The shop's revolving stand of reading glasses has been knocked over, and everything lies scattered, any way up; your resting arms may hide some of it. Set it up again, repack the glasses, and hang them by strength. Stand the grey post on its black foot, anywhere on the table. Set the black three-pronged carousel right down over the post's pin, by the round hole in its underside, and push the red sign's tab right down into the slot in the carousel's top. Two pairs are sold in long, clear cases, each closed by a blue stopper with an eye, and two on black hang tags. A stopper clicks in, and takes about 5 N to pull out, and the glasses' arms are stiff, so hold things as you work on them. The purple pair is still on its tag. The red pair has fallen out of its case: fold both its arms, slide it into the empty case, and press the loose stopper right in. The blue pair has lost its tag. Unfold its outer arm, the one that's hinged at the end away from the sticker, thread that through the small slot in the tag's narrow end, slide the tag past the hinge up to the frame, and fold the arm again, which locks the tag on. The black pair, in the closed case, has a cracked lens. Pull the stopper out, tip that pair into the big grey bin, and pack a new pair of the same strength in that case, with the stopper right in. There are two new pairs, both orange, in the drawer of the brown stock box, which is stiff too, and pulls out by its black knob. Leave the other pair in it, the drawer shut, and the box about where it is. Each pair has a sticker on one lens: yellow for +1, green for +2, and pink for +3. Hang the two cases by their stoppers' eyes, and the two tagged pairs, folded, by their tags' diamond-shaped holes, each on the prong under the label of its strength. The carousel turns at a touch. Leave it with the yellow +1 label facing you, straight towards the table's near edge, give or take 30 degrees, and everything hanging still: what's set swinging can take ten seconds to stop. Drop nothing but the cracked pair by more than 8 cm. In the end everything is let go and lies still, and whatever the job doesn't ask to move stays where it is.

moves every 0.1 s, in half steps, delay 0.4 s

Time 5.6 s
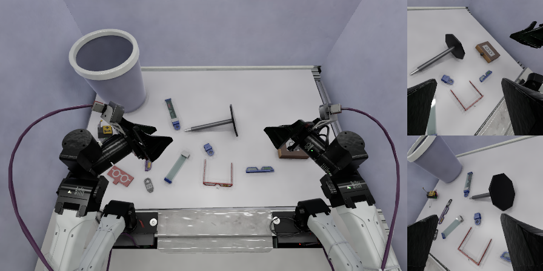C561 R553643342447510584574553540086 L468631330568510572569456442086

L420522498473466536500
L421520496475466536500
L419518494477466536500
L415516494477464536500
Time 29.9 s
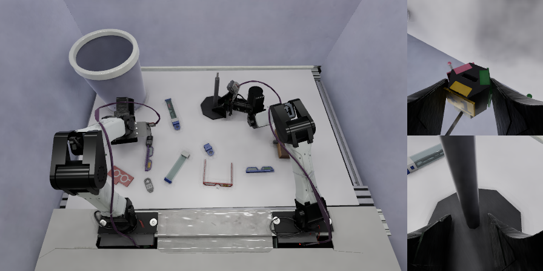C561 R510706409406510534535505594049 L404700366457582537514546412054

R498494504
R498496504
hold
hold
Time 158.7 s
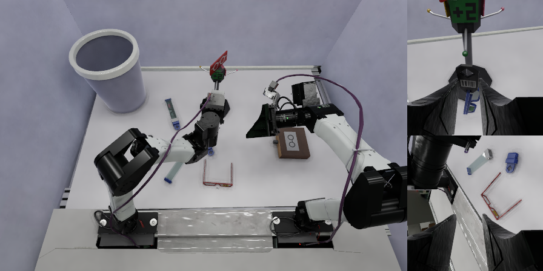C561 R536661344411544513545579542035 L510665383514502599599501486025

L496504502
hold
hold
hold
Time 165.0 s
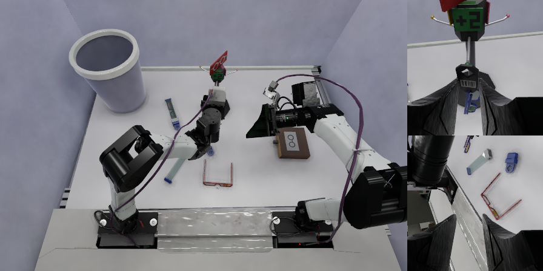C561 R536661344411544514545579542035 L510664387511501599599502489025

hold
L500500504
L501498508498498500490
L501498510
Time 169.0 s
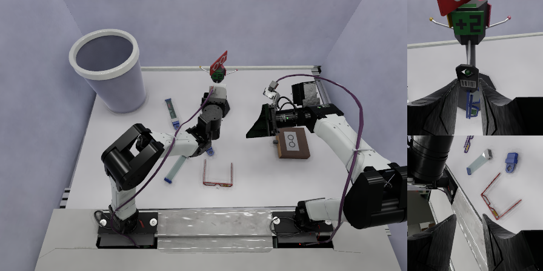C561 R536661344411544514545579542035 L510664390510502599599502490025

L497506516
L498504524
L496504530
L498504534
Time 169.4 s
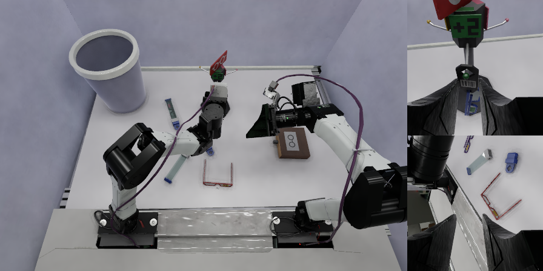C561 R536661344411544514545579542035 L511664391510501600600501490025

L500504530
L502506522
L503508516
L503508516
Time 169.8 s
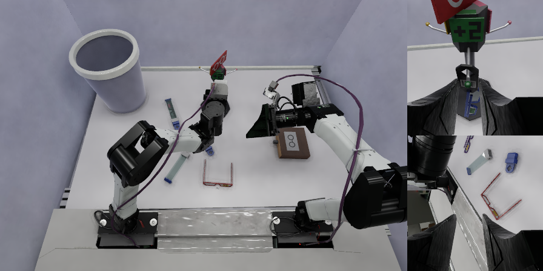C561 R536661344411544514545579542035 L511664395507500600600500493025

L505510518
L503510516
L503514510
L502518504
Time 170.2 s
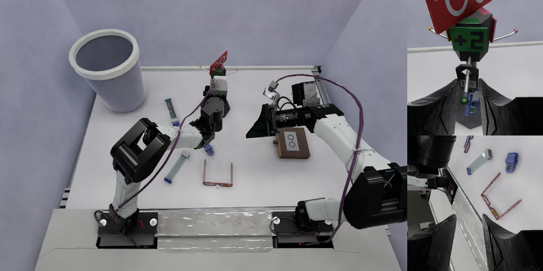C561 R536661344411544514545579542035 L511664398506499600600500494025

L502516502
L502514500
L502508500
L502506500
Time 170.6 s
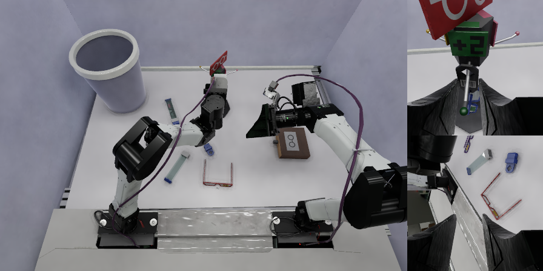C561 R536661344411544514545579542035 L511664400506500600600500494025

L502506500
L502506500
L502506500
L500504500
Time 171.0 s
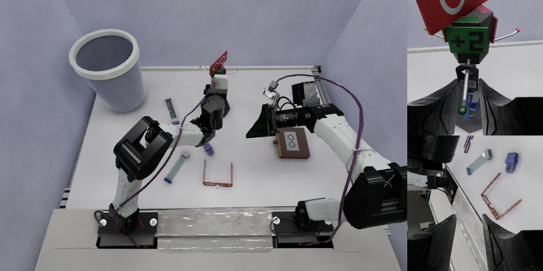C561 R536661344411544514545579542035 L511665401506500600600500494025

hold
hold
hold
hold
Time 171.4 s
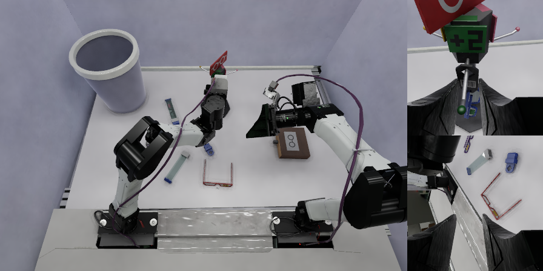C561 R536661344411544514545579542035 L511666401507501600600501493025

hold
hold
hold
hold
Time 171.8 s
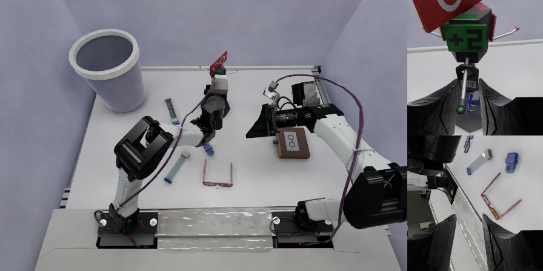C561 R536661344411544514545579542035 L511666401507501600600501493025

hold
hold
hold
hold
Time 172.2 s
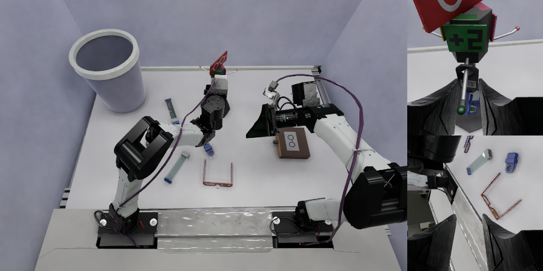C561 R536661344411544514545579542035 L511666401507501600600501493025

hold
hold
hold
hold
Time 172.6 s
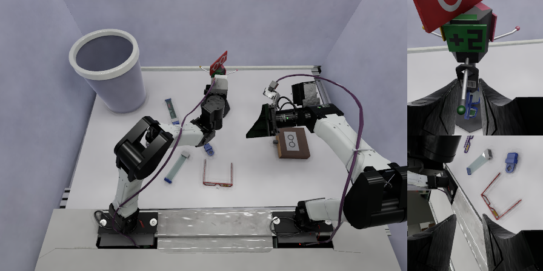C561 R536661344411544514545579542035 L511666401507501600600501493025

hold
hold
hold
hold
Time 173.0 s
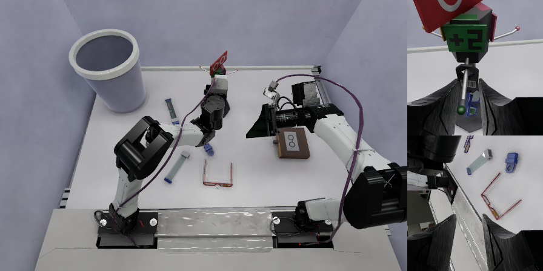C561 R536661344411544514545579542035 L511666401507501600600501493025

L500502500500500500522
L500500500500500500522
L500500500500500500521
hold
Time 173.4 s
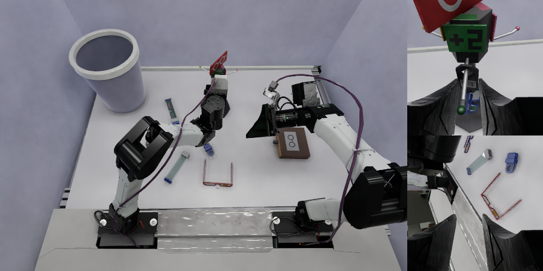C561 R536661344411544514545579542035 L511666401507501600600501493025

hold
hold
hold
hold
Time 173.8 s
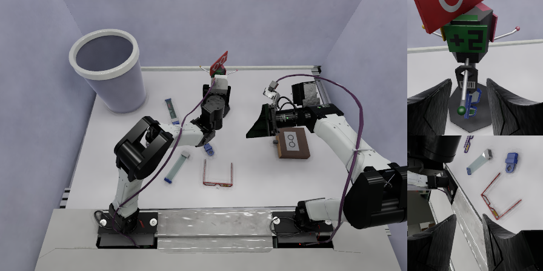C561 R536661344411544514545579542035 L511666401507501600600501493046

hold
hold
hold
hold
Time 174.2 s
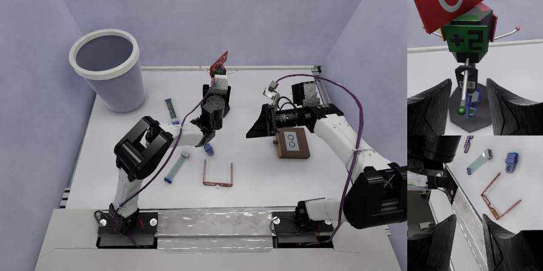C561 R536661344411544514545579542035 L511666401507501600600501493046

hold
hold
hold
hold
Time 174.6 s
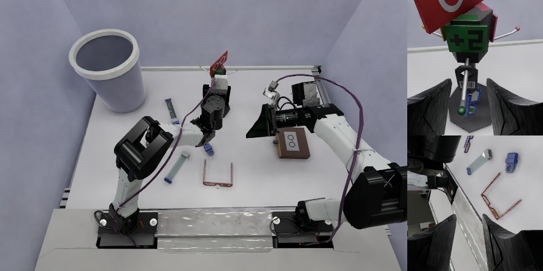C561 R536661344411544514545579542035 L511666401507501600600501493046

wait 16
L498502472
L496500446
L494500420
L495478406
L501448404507500491500
L497440406509498489500
L478440415493496492480
L462446423478496496480
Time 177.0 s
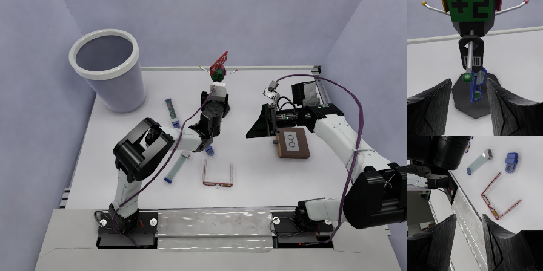C561 R536661344411544514545579542035 L509673395507505600600505493046

L455450433460498501467
L453458439450498504481
L486480469441502510479
L516492495439504512493
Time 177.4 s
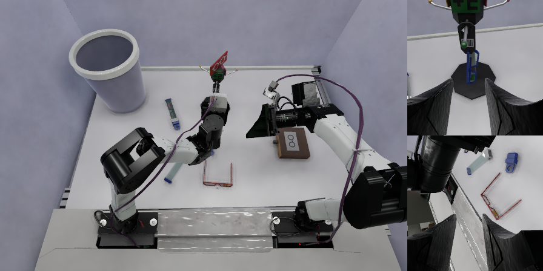C561 R536661344411544514545579542035 L509667382509505599600503491034

L524510502447504514500
L518532505453502515500
L512552499457502519500
L514542501463502517500
